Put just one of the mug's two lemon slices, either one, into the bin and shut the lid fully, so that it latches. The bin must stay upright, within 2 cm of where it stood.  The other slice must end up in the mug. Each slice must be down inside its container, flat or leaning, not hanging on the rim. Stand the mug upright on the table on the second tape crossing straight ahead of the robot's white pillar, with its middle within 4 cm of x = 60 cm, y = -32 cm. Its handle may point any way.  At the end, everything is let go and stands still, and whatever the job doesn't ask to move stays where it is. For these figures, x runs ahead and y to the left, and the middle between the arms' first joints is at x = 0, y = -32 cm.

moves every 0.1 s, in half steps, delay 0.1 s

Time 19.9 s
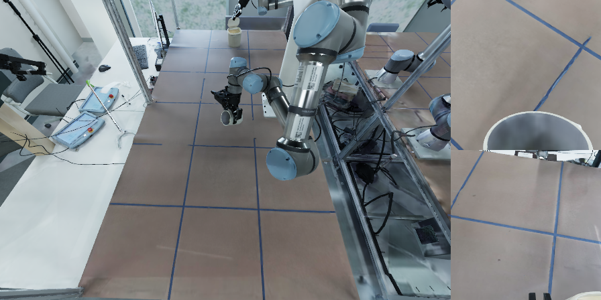C555 R513685718448586496485495599011 L505700440489598482444509582081

L481446541516522503490
L490468525510514501490
L495482514506508502490
L499490508
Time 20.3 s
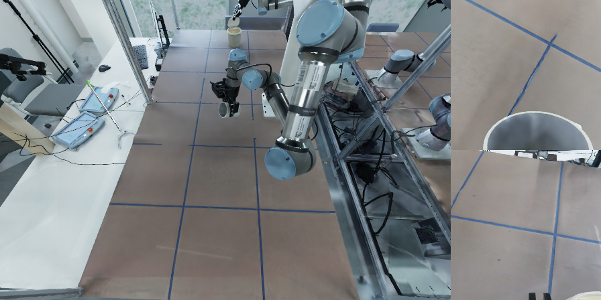C555 R513685718448586496485495599011 L502692446487599492453501588081

L500494504
L500496502
hold
hold
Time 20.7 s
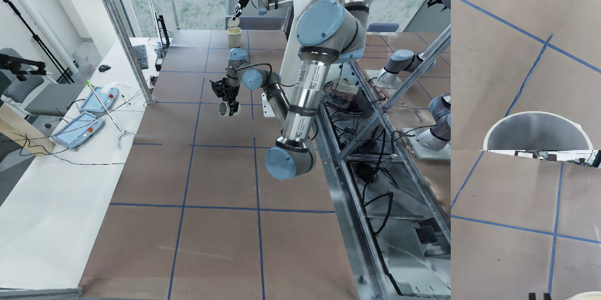C555 R513685718448586496485495599011 L502692446486599493454500589081

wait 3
L500498502
L496500504498504500490
L490502507496508500490
L485504513496514500490
L477508518494520498490
L472512522492528499490
L464512527490534499490
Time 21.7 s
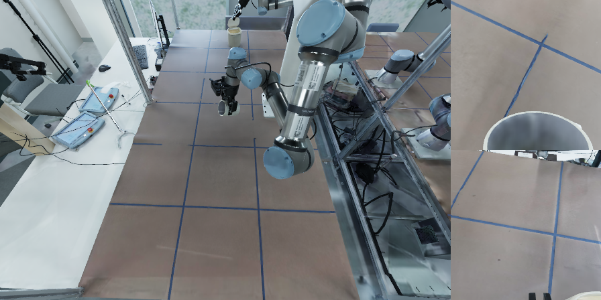C555 R513685718448586496485495599011 L500691448486599493459501591081

L458512533488540499490
L453512538486546499490
L447512544484552497490
L443510550482558497490
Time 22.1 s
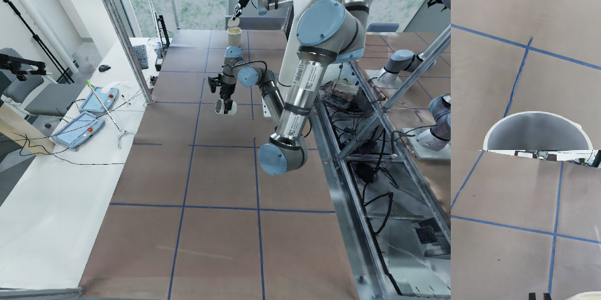C555 R513685718448586496485495599011 L496693451485598491475505597081

L440508555480562495490
L436506561478566496490
L435502565478570496490
L431498571475574494490
